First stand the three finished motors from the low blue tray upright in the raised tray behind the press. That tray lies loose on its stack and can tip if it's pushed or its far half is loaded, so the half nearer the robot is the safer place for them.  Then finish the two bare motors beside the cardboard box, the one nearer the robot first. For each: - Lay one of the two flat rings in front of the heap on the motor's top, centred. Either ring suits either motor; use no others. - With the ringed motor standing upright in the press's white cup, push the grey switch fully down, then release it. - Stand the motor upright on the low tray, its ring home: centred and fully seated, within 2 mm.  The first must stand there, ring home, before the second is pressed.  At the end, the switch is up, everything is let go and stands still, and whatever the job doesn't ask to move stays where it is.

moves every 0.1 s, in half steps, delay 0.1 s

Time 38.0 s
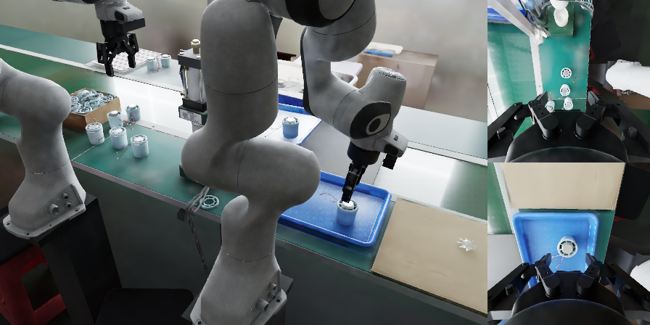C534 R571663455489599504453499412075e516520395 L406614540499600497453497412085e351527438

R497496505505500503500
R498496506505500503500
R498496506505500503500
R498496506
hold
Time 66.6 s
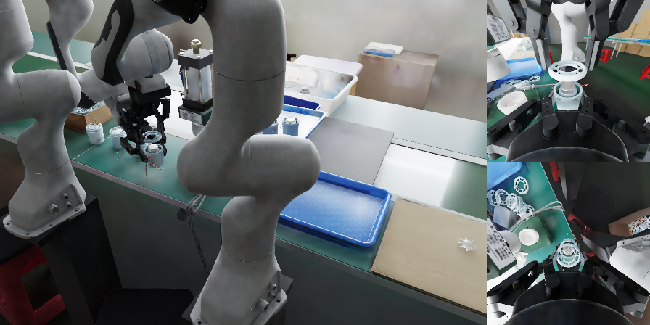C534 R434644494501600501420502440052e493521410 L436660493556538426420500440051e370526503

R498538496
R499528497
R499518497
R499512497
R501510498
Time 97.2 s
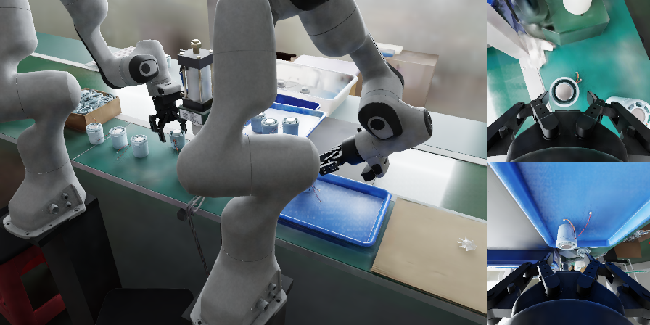C534 R550664487438571533450497413069e518532436 L437681553525592470427498432080e363538521

R387474473471514453500 L535498489432502432500
R393464481478516453500 L538494489433500431500
R400452493487516454500 L539490492436500430500
R412452496486518451500 L538488496439500432500
R425464487482518446500 L534488498448498440500
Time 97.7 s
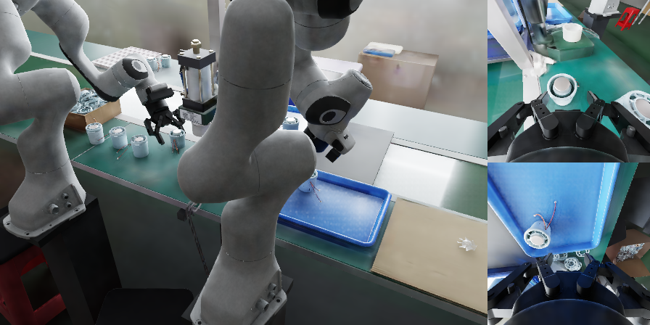C534 R530662481464592514444491418069e518520401 L438682552550563441426496433080e343557534

R435478479477518443500 L531488501455498448500
R432498476472518439500 L526484500470498462500
R427512477469518437500 L522482502481500474500
R424550489474516448500 L518478502489500481500
R425584499478512460500 L513474501493502486500
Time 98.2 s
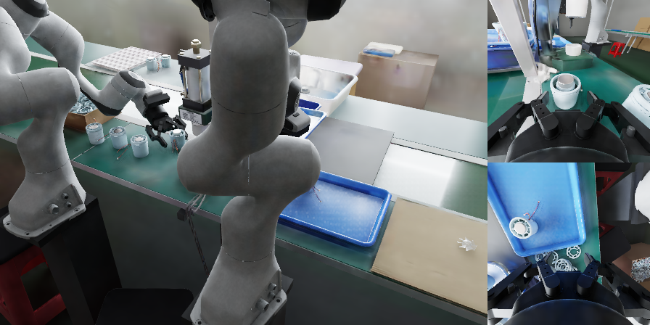C534 R514660476499600498435498424069e509519393 L441684552560542432426497432080e335573540

R444600509485508476500 L510474499496502488500
R462606523491506487500 L510476499496502488500
R481580530496504495500 L508480498497500491500
R493554533 L507488497497500493500
R497532531 L504494498
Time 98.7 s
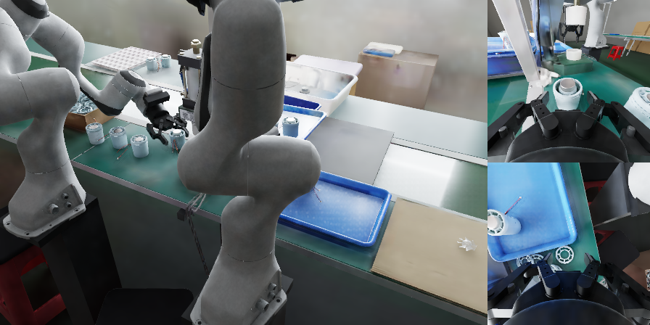C534 R507673474509599491432499427069e505519408 L442681552562538431426499433080e335574540

R497518531
R496512528
R495510526
R494510520
R497510512
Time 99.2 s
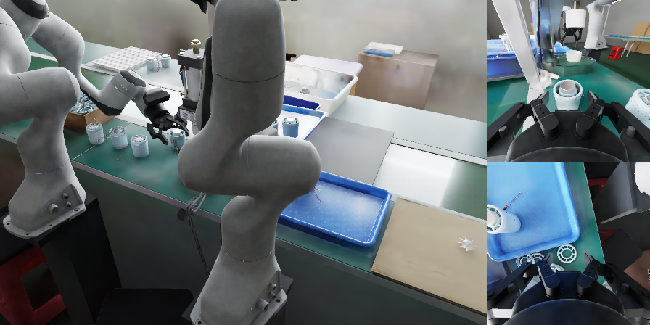C534 R507674477509599492432500427069e505520413 L442680551562537431426499433080e335574540

R498508506
R501504503
hold
hold
R501496498
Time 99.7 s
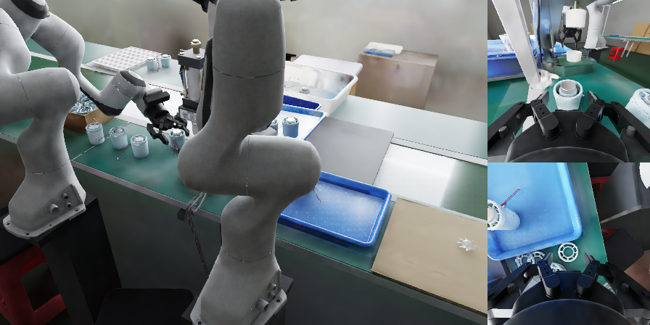C534 R506676478509599492432500427069e505521416 L442680551562537431426499433080e335574540

R499496497
R499496497
R499496497
R499496497
R499496497
R499496497
R497516501
R493536503
R494550501
R498562496
R504560493
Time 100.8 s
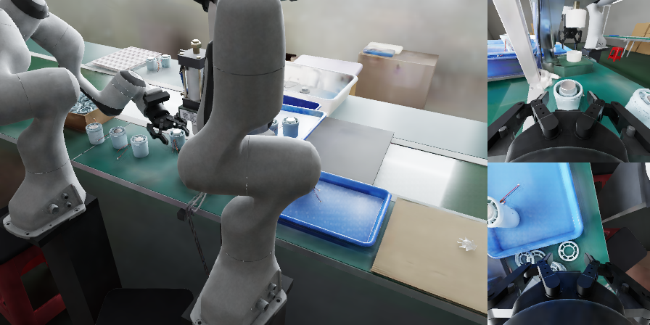C534 R505679478510599493432502426069e505522419 L442680552562537431426499433080e335574540

R510554495
R512540500
R509528504
R507518507
R506512509
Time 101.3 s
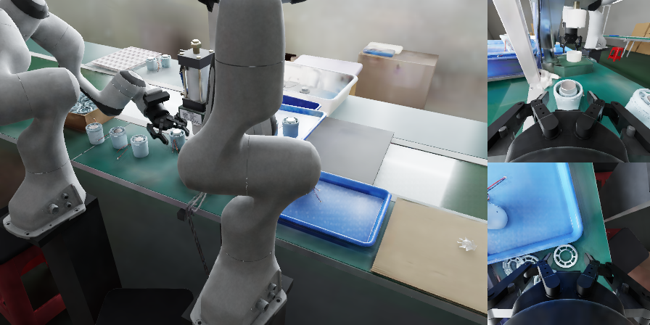C534 R506684476509599492432501427069e506524426 L442680552562537431426499433080e335574540

R506512509
R507512507
R506512506
R502510504
R499506502
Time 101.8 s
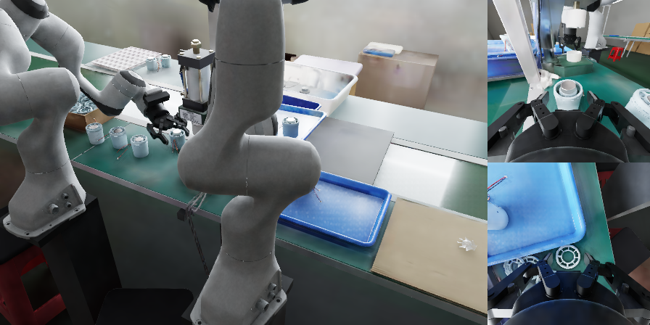C534 R507685477509599492431500427069e506525428 L442680552562537431426499433080e335574540

R497502501
R496498500
R498496499
R498496499
R500496500
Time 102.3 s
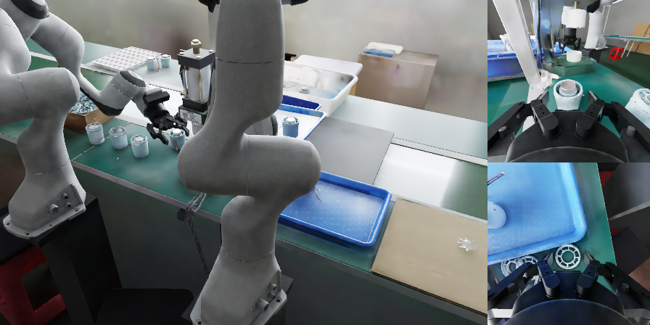C534 R506686478509599492432500427069e506525429 L442680552562537431426499433080e335574540

R501496498
R501496498
R501496498
R500496500
R500496500
R500496500500500500460 L498500499502500501460
R500496500500500500460 L498500499502500501460
R500496500500500500460 L500500500502500501460
R499496497500500500460 L500500500502500501460
R499498497500500500460 L499502502502500501460
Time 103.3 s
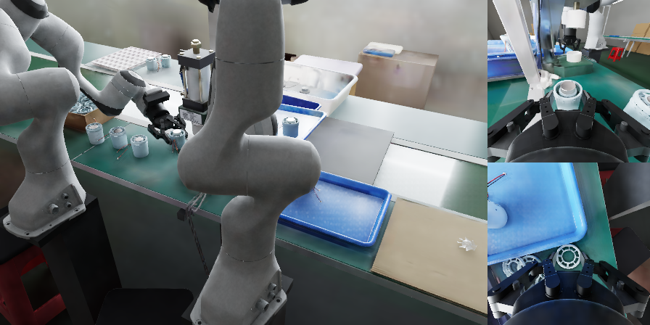C534 R506686478509599492432501427052e506525429 L442680551562537431426499433051e335574540

R500500496500500500460 L497502501502500501460
R485492490500500500460 L497502501502500501460
R471484486 L497502501502500501460
R466454478 L503470495
R466426471 L508440491
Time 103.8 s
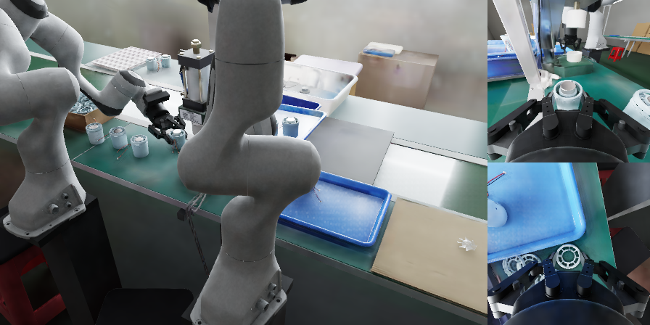C534 R504685478509599493432501427052e505524424 L442680552563537432426500432051e334573539

R459392464498502499490 L512402477
R455364459 L510378466
R429358462498502499490 L497384427499504502490
R408360465500506500490 L483402389500506504490
R391372470500510500490 L469440349497508505490
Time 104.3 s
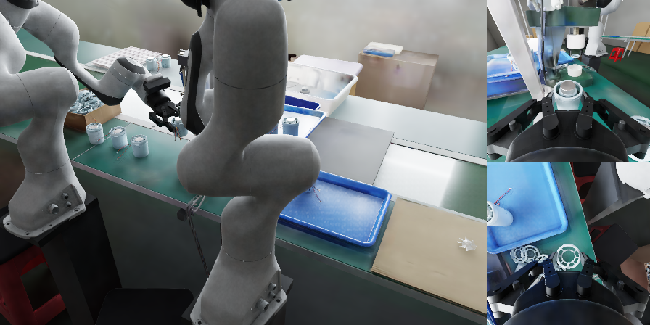C534 R493665474509599491429500430052e503519402 L446662545562537431425502434051e332564533

R384384473500514500490 L461472328497506505490
R380392483498516499490 L457494318498506503490
R378396490498518499490e492510438 L457502318500506500490
R376414508497516498490e482504484 L458504325
R376428523497514498490 L461504335503504499490
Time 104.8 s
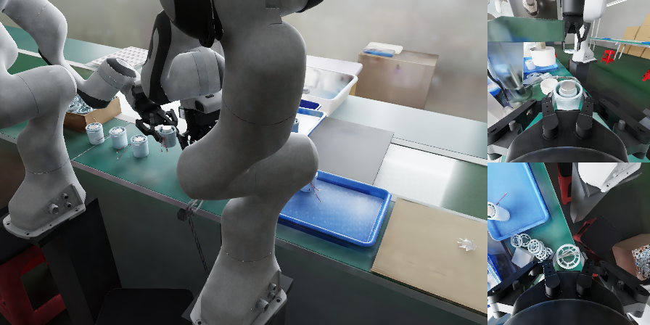C534 R471645472507599493423501436052e503520384 L440659514557537427422499438051e329551522

R380456542494510498490 L466502364
R383478556493508500490 L471502389503504499490
R387500568488504500490 L480502435
R389514573487504499490 L489502469
R392520580487502499490 L495500492
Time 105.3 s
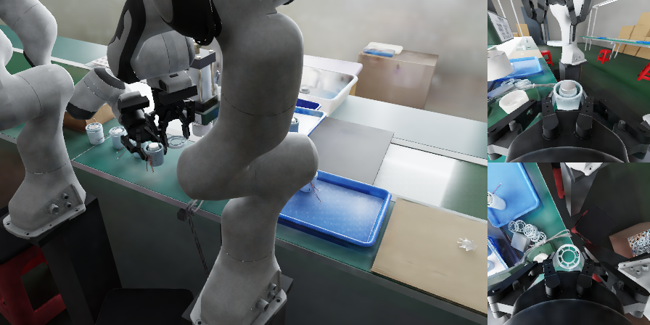C534 R451637480506600495420502440052e499520391 L435659493555538425420498440051e327546515

R396522585489500495490
R410520578491500496490 L501498506
R421518568491500496490 L501498503
R448516547492500495490 L501498503e520482494
R471512531492500495490 Le519484496
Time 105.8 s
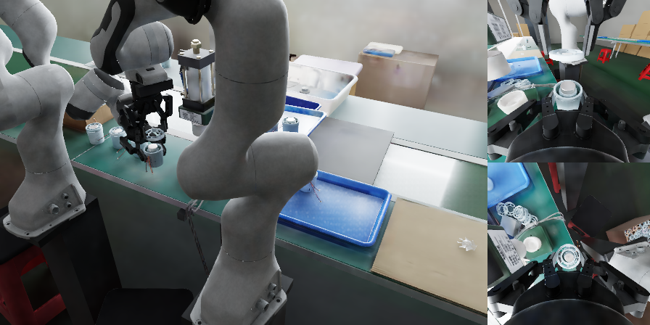C534 R436639492505600493420500440052e494520408 L435659494556538426421500439051e328545514

R486508517494500494490
R494506510494500494490 L498498496
R498504506496500495490 L499498494
R498504506496500495490 L500496496
R497504505 L503496499
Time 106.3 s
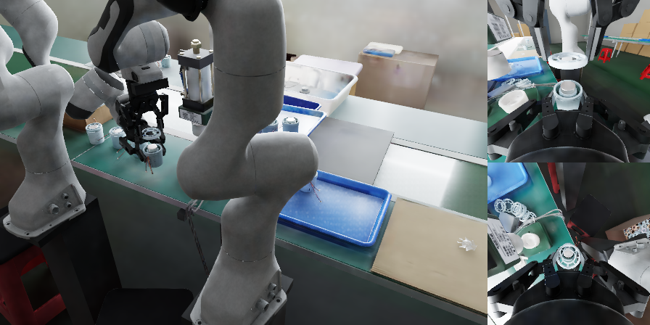C534 R434640493506599491420500440052e493521413 L435660493556538426420500440051e330543514

R498504506 L502496501
R500504504 L502498504
R502502504 L501498506
L501498506
L501500506
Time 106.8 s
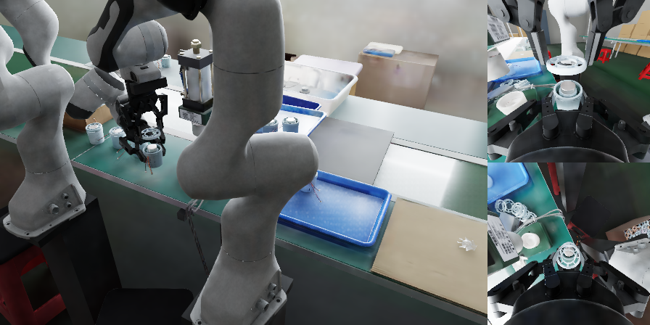C534 R434641494508599490420500440052e492522415 L435659493555538426420500440051e330543514

L502500504
hold
hold
hold
hold
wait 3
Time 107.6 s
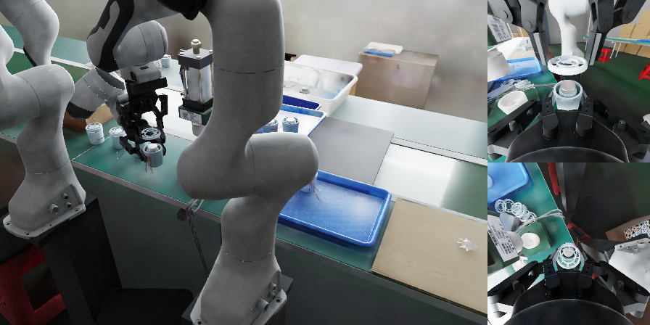C534 R434641494508599490420500440052e492522416 L435659493556538426420500440051e330543514

hold
R499512497
R499524497
R499536497
R497544498
R494552501
R491554503
R491546503
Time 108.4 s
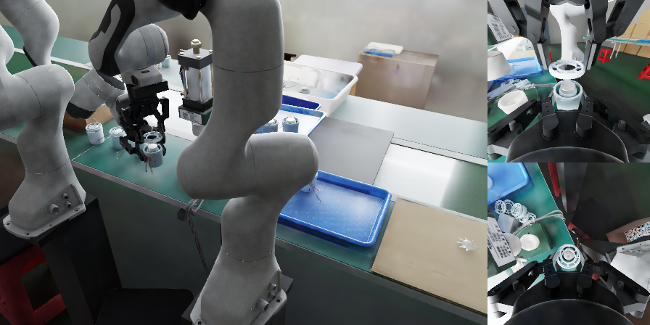C534 R435644493509599489420501440052e492522417 L435660494556538426420500440051e330543514

R491536503
R490526505
R490518505
R490516505
R493516503
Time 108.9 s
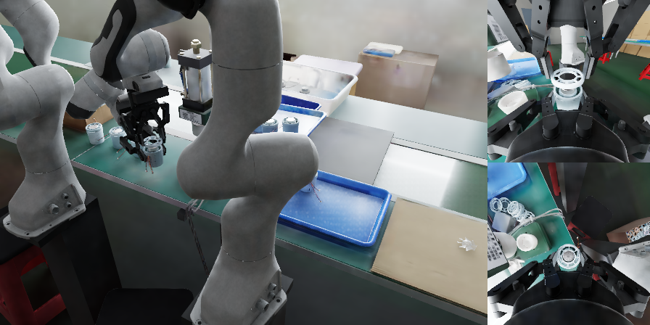C534 R434647494508599490420500440052e492523419 L435659493556537426420500440051e330543514

R494512501
R496508500
hold
hold
hold
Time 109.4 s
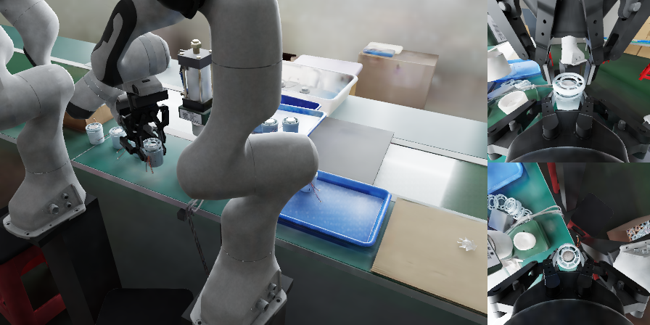C534 R434649494507599490420500440052e491523420 L435659493556537426420500440051e330543514

hold
R503502499
R503504499
R503508499
R504510500
R503512499
R503514499
R504514498
R504514498
R501512498
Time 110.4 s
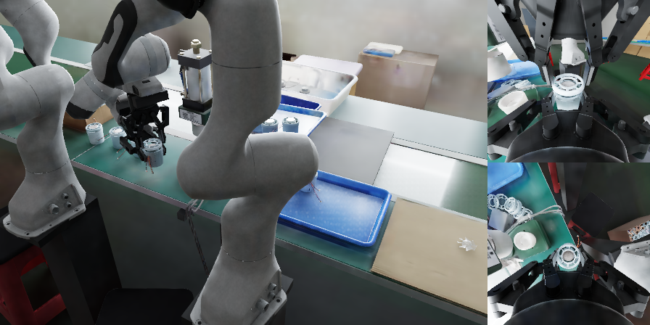C534 R434650494508599491420501440052e491523421 L435659493556537426420500440051e330543514

R501508498
R501506498
R501504498
hold
hold
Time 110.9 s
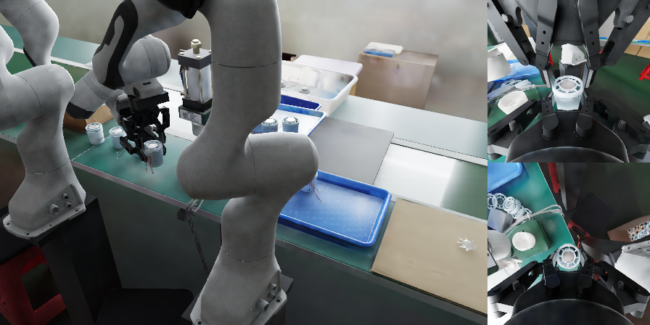C534 R434651494508599491420500440052e491524421 L435659493556537426420500440051e330543514

hold
hold
hold
R501498498500500500516
R501498498500500500516
R501498498500500500516
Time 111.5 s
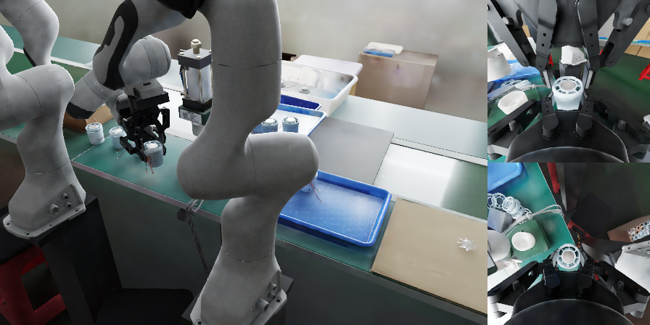C534 R434651494508599490420500440058e491524421 L435659493556537426420500440051e330543514

R500496500500500500510
R502470501
R503442502
R536436485500500500460
R569436466498500499460
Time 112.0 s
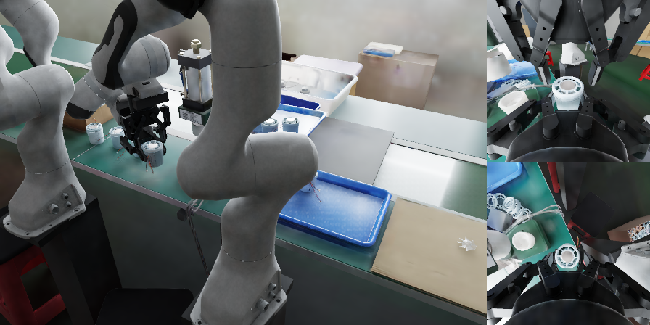C534 R434648494507599491420501440065e492523418 L435659494556537426420500440051e330543514

R612454444498498499460
R644472424498498499460
R659486415498498499460 L516500522500488500490e503500502
R659490412500496500462 L535502549500476500490e496510509
R634490424501496503471 L557502577500462500490
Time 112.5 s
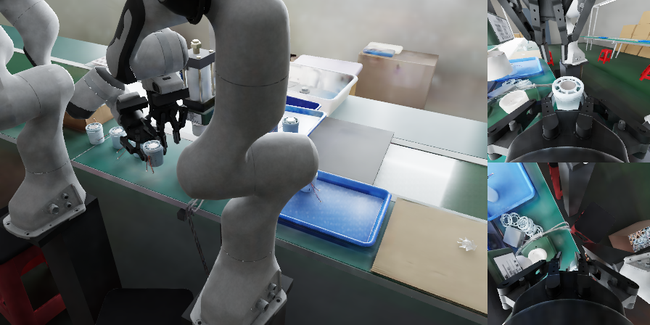C534 R455645484509599489419501441021e497520402 L436660496558538428423499437051e330544515

R608490436502496504479 L572502596501456498490
R568488458502496504488 L582500602499452497490
R537490476503496502500 L585500604498450496490
R516492489 L578498590496454495490
R507494497 L569498578496460495490
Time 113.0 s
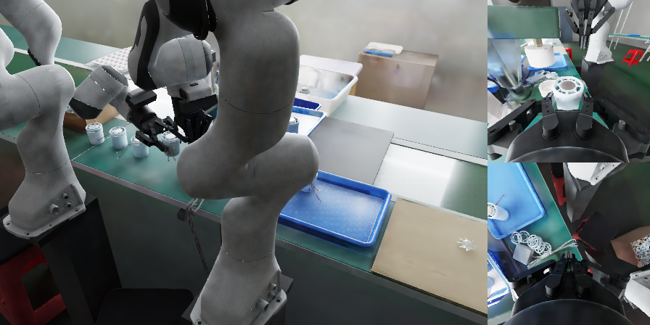C534 R468644476509599490419501441001e501519389 L448661514576540448443500418051e327549519

R504496500 L549496550496474495490e487546532
R503496499 L529498528496484495490e493530522
R504496500 L516498512498492496490
R503496499 L507502507
L504504505
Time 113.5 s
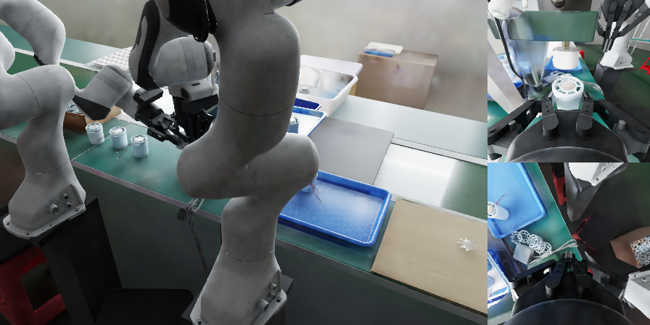C534 R469643477508599490420500440001e501520387 L454660520581537455452499412051e325556523

L504504505
L504504505
L503504502
L502504501
hold
